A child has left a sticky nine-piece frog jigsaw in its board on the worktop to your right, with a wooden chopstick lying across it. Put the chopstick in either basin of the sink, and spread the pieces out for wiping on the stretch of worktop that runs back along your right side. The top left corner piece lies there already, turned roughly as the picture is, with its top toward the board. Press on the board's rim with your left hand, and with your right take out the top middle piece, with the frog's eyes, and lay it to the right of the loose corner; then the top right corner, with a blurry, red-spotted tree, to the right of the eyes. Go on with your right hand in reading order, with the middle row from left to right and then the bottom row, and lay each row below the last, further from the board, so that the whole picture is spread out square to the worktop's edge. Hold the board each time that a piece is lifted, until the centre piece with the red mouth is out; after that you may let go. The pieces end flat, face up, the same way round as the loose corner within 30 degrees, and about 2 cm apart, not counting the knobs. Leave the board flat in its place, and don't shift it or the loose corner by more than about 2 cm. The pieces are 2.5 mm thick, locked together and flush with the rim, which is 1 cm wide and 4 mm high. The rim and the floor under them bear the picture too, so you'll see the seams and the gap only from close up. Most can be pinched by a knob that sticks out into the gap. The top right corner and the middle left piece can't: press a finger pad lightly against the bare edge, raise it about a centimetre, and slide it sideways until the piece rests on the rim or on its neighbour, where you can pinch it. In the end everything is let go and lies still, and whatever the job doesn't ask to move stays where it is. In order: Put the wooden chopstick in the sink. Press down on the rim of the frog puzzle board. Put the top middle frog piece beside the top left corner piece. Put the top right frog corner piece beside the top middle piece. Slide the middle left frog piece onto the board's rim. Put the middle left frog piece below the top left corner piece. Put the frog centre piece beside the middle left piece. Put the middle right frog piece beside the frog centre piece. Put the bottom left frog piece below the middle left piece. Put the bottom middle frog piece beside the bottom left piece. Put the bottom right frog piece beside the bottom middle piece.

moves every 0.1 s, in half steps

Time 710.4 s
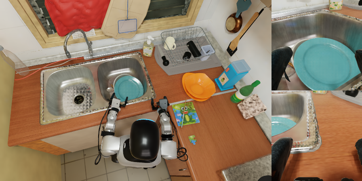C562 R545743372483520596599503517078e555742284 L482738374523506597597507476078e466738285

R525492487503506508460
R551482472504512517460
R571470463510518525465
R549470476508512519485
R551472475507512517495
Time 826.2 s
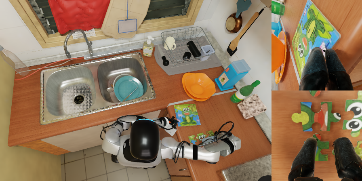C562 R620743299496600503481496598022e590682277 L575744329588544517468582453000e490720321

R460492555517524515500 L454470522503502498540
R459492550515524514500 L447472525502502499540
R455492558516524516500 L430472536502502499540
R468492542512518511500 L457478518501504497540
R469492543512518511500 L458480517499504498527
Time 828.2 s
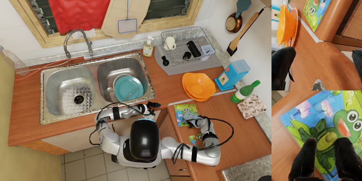C562 R590741333478588543552473581022e589679274 L544734344589543516468583454070e460713324

R464488540507522510500
R474490525497524507500
R482492520489530505500
R484492519483536504500
R487494514480540502500
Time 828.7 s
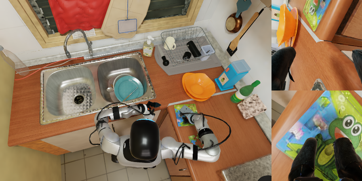C562 R586741337485590541570481568022e590681278 L544734344589543516468583454070e460713324

R490494510477540502500
R490494507477540502500
R493494507477540502500
R495494506477540502500
R495494506477540502500
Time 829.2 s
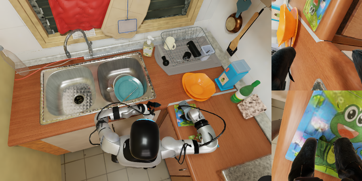C562 R585742338495597525588492547022e591685289 L544734345589543516468583454070e460713324

R495492506478540503500
R492496506481536504500
R490498507482534503500
R489502508490522502500
R489502508498510504500
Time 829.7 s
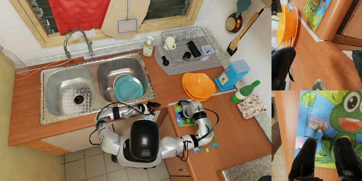C562 R585745337500599510597497524022e590689299 L544734345589543516468583454070e460713324

R492502510
R491506511504500502500
R489504512
R488500511
R490494510
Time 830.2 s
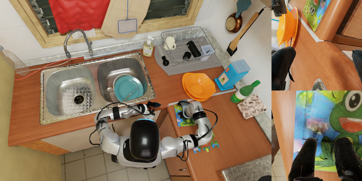C562 R585747337501600510598497522022e589690299 L544734345589543516468583454070e460713324

R490492510
R490492510
R490492510
R491492508
R493494507
R495496506
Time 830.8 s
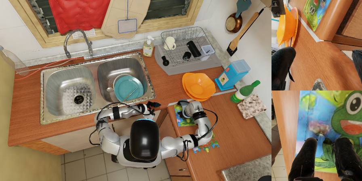C562 R584746338500599511597498523022e589690299 L544734345589543516468583454070e460713324

R498498504
hold
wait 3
R500502500
R499502498
R498506497
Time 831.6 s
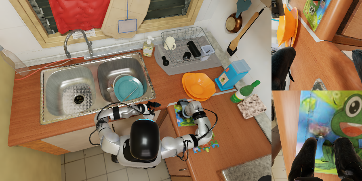C562 R584746339500599512597497523022e589690299 L544734345589543516468583454070e460713324

R495508496
R499512496
R499514496
R499512496
R499508496
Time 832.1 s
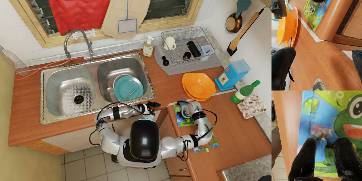C562 R583748339499599513597498523022e590690299 L544734345589543516468583454070e460713324

R501506494
R501506494
R499504496
hold
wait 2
R501500497498500501495
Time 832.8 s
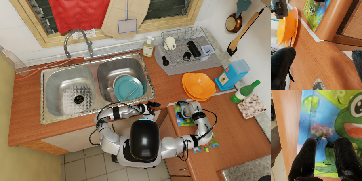C562 R583748338500599512597498523021e590690299 L544734345589543516468583454070e460713324

R501502497498500501495
R501502497498500501489
R499502496498500501490
R498502497498500501492
R499502496498500501493
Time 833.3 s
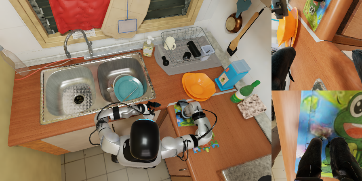C562 R583748339500599512597498523012e590690299 L544734345589543516468583454070e460713324

R501500497500500500495
R501500497500500500495
R501494497500500500504
R501488497
R500474500
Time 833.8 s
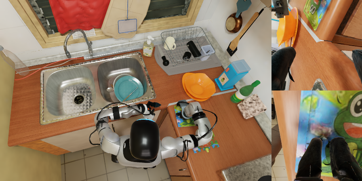C562 R583748337499599510597498523012e590690299 L544734345589543516468583454070e460713324

R501458504
R500464507
R502480506
R502490506
R501492509
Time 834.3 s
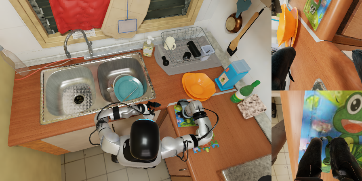C562 R583744337499600510597499524012e589689299 L544734345589543516468583454070e460713324

R503492508
R501492509
R501492509
R500494507
R499498503
hold
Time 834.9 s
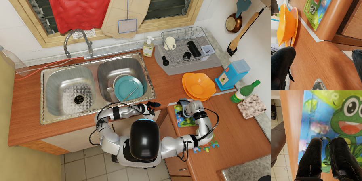C562 R583743338499599512597498523012e589688299 L544734345589543516468583454070e460713324

hold
hold
hold
hold
hold
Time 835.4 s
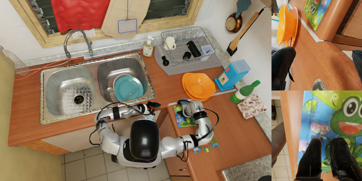C562 R583743338499599512597498523012e589688299 L544734345589543516468583454070e460713324

hold
hold
hold
hold
R511500470493498505500
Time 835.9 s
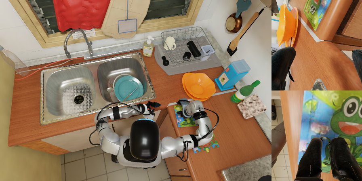C562 R583743337498599511597500523012e590688298 L544734345589543516468583454070e460713324

R521498442487496509500
R533498431486496507500
R529498429484492509500
R531500425484492509500
R531502425484492509500
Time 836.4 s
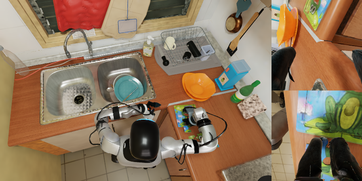C562 R588742322488599501596511525012e591685288 L544734345589543516468583454070e460713324

R531502425484492509500
R530502423482492510500
R531502425482492510500
R530502423482492510500
R530502421484490511500
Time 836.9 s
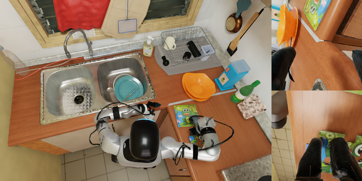C562 R594741306479597489593523527012e590681277 L544734345589543516468583454070e460713324

R531502422484492511500
R531502422484492511500
R531500422482494510500
R531500425482494510500
R523500445487496506500
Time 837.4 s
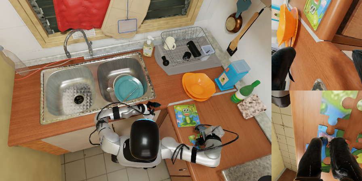C562 R599741292471593478589534530012e588678272 L544734345589543516468583454070e460713324

R520504452489498505500
R518504456488498504500
R518506456488498504500
R516504460490500502500
R514504464490500502500
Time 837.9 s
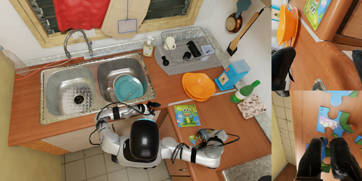C562 R602742285468591474587539530012e588678272 L544734345589543516468583454070e460713324

R513502469490502500500
R510506476490502500500
R508512480493500500500
R508516480491500501500
R506516481493500500500
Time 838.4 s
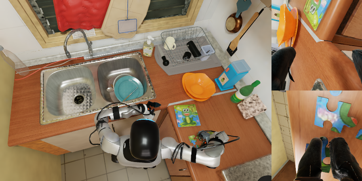C562 R603744283468590471586541531012e588678272 L544734345589543516468583454070e460713324

R506512484493502500500
R503506486494504499500e500494510
R503504486494504499500e500494510
R502500496
R502500503
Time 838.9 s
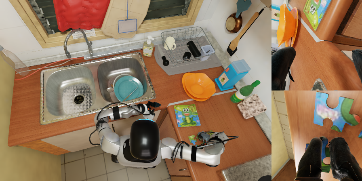C562 R603745282467590470586541530012e588678274 L544734345589543516468583454070e460713324

R504500495
R503500491
R502500492
R501500494
hold
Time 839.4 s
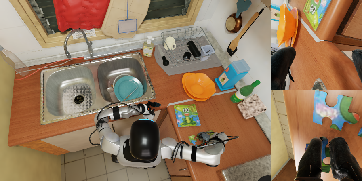C562 R603745281467589469587541528012e588678274 L544734345589543516468583454070e460713324

hold
hold
hold
R500506500
R500512500
R500510500500500500514
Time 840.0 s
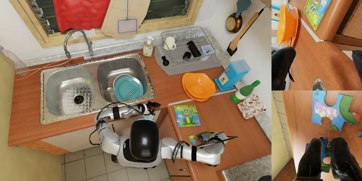C562 R604746281467589469586542528013e589678274 L544734345589543516468583454070e460713324

R500506500501500502510
R500502500500500500506
hold
hold
hold
R498480501
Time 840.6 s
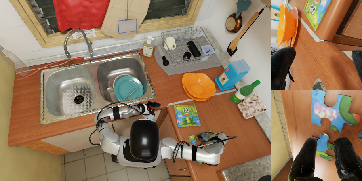C562 R603746281467589469586542528022e589678274 L544734345589543516468583454070e460713324

R500460500
R492462527506484498500
R486478554512468496500
R478490574517456496500
R479492578518454495500
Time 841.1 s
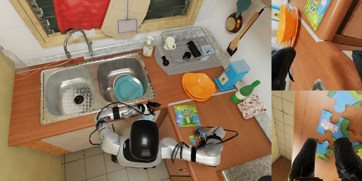C562 R600741289472591470580539545022e588677274 L544734345589543516468583454070e460713324

R477494579518454495500
R480492580518454495500
R478492581518454495500
R478490581520454494500
R479490578520454494500
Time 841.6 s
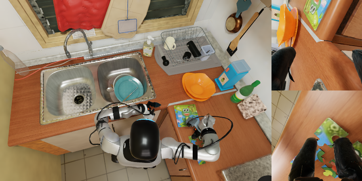C562 R595741306484595473561531573022e590681278 L544734345589543516468583454070e460713324

R482490576521454495500
R485494569521454495500
R486494561521454495500
R487496555523454494500
R488498552523452494500
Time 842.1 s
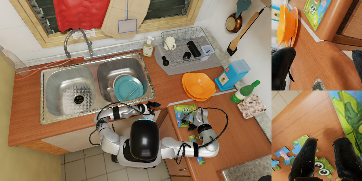C562 R591741318493598481535520592022e591684283 L544734345589543516468583454070e460713324

R488500552523452494500
R485500552521452495500
R485498552522452497500
R485496552522452497500
R490494538518466497500
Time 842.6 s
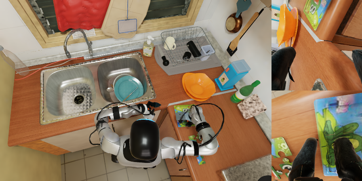C562 R588743326498600492503509600022e592686285 L544734345589543516468583454070e460713324

R492498535517472496500
R494500533515476497500
R493502532515476497500
R494504523510482498500
R496506515506490498500
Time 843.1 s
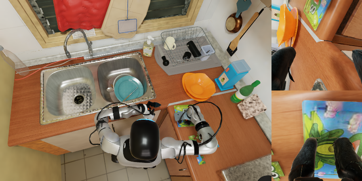C562 R587744331500600499489502599022e592687287 L544734345589543516468583454070e460713324

R496510512504492499500
R496512512506494498500
R498510511506494498500
R498504511506494498500
R497498509504496499500
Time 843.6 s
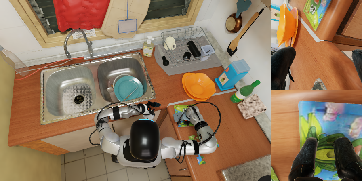C562 R587747332501600500487501599022e592688288 L544734345589543516468583454070e460713324

R497494509
R497494509
R497494509
R497494509
R498494508
R497494507
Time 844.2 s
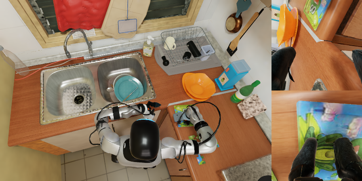C562 R587747332501600500486500599022e592688288 L544734345589543516468583454070e460713324

R498496504
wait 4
R502500496
R503502493500498500500
R503508493
R503514493
